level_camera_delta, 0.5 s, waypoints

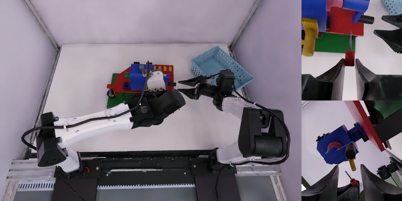R 150 665 427, -84 25 48, -3 86 -50, 36. L 52 615 339, 15 52 84, 96 -27 0, 14. Camera 837, 1 88 47, 100 -1 0

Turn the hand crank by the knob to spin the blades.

R481507510501498500501 L500500500500500500486
